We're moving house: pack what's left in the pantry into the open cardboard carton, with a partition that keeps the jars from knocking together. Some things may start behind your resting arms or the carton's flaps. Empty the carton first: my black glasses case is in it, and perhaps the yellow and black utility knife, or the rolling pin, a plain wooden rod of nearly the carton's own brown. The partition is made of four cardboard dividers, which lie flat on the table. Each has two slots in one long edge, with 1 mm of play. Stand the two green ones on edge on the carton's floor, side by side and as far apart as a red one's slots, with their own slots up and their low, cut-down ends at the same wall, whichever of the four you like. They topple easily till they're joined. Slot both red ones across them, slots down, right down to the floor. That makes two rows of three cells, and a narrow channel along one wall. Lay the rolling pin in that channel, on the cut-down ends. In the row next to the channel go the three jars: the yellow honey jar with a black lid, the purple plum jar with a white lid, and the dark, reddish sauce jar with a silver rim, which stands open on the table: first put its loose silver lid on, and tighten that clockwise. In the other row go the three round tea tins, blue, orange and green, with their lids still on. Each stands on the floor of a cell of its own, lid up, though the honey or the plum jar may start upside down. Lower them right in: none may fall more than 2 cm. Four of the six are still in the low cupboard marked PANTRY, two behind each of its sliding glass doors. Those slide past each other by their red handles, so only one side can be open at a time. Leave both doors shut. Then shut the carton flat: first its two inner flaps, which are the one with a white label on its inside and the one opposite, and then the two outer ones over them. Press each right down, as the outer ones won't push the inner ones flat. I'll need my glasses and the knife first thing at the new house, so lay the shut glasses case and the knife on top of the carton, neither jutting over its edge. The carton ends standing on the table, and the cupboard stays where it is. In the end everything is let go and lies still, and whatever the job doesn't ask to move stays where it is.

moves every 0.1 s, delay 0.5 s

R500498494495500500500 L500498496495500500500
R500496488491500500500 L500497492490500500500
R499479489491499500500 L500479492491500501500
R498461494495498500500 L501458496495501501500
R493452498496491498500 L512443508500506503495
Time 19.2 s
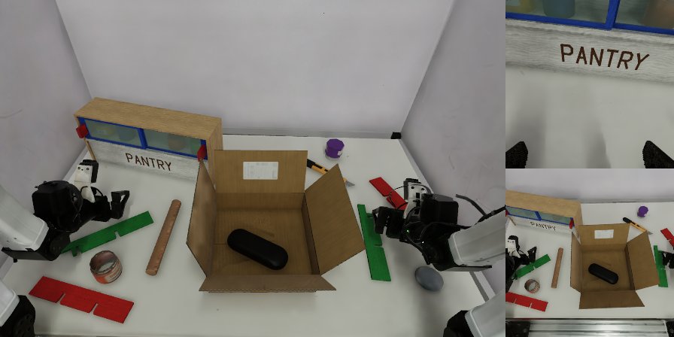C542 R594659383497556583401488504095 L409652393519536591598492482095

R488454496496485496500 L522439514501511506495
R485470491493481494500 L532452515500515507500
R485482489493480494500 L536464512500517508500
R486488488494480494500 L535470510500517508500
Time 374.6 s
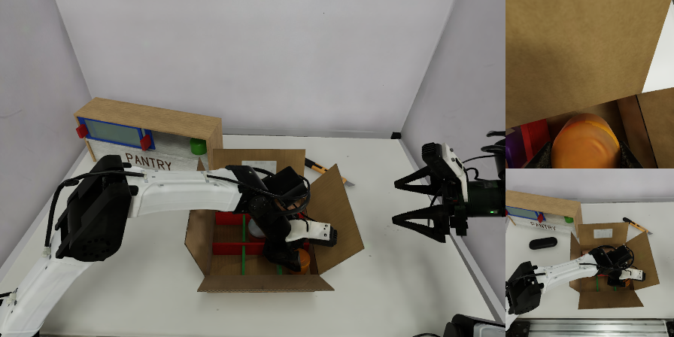C542 R564602342415543532465500406085 L529655344551585489477501403052

L499508500
L499508500
L499508500
L499508500
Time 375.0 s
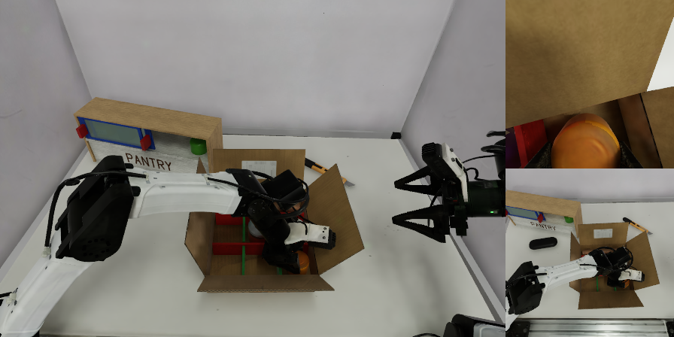C542 R564602342415543532465500406085 L529657344551585489477501403052

L499508500
L499508499
L499508499
L499508500
L499507500
L499506499
L499504500
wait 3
L500500500500500501514
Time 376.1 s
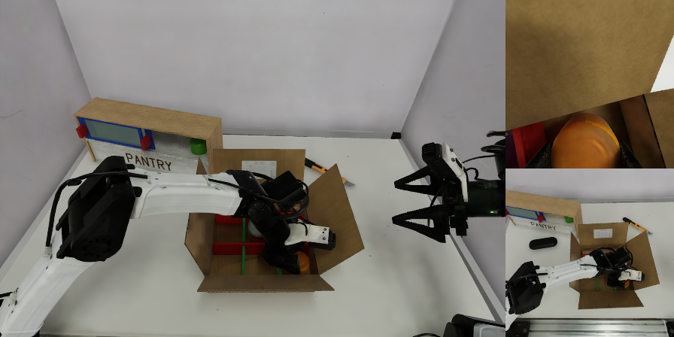C542 R564602342415543532465500406085 L529658344551585489477501403052

L500500500499500501508
L500500500499500501507
hold
L500496500
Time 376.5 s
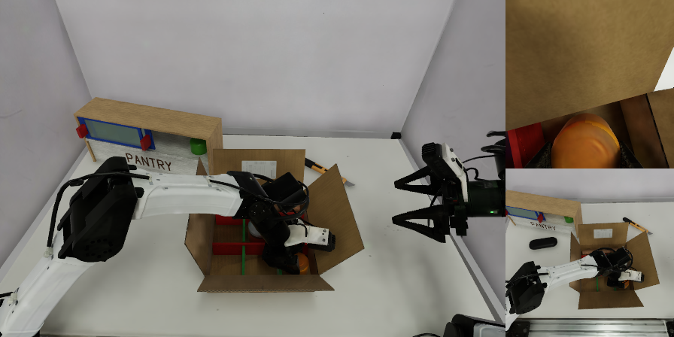C542 R564602342415543532465500406085 L529659344550586489477501403052

L501494501
L502494501
L499487499500500501500
L494481497499500503500
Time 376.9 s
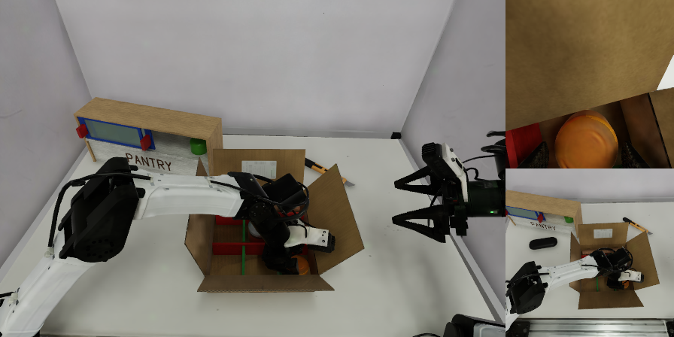C542 R564602342415543532465500406085 L529660343550586488477500403060

L494472498
L496465499500500501500
L499459506502498497500
L501455514504496494500
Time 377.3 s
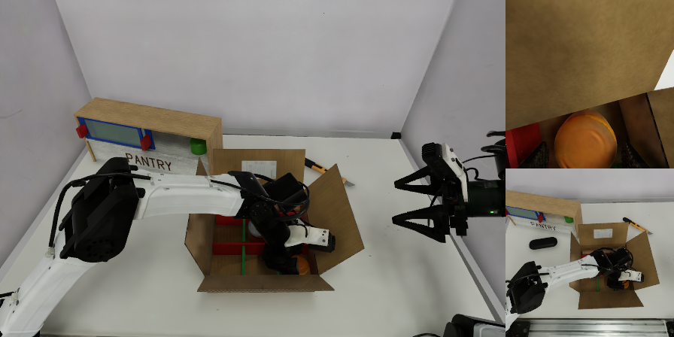C542 R564602342415543532465500406085 L529659343549586488476500403060

L502452526506492490505
L503444537509489485505
L500437551511485481500
L500444546510486483500
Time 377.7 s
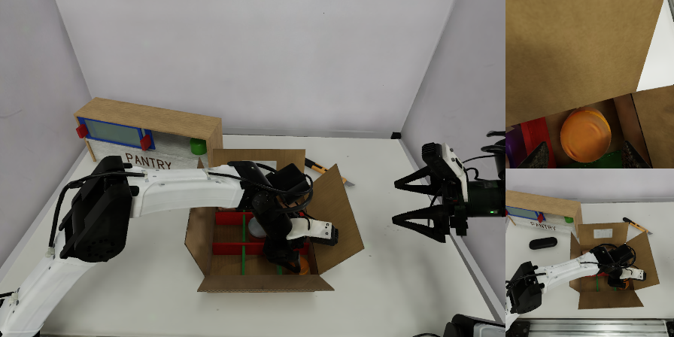C542 R564602342415543532465500406085 L529652343548587487476499403060

L497446549511484483500
L493450552512483483500
L488450558512480481500
L481444565514478479500
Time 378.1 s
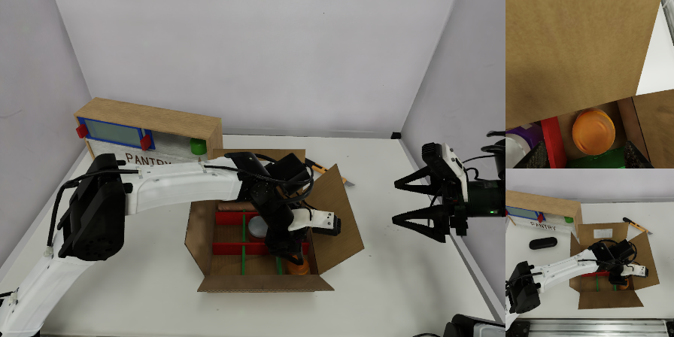C542 R564602342415543532465500406085 L531644348555583492480504402064

L485448553512481482500
L484444552513481481500
L482443550513481480500
L473444555514479479500
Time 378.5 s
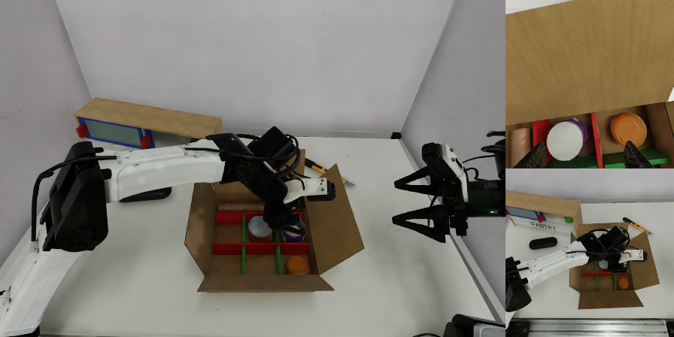C542 R564602342415543532465500406085 L530635360565576504492512401064

L475451547512481483500
L474449545512482483500
L475449539512483483500
L473453536511483483500
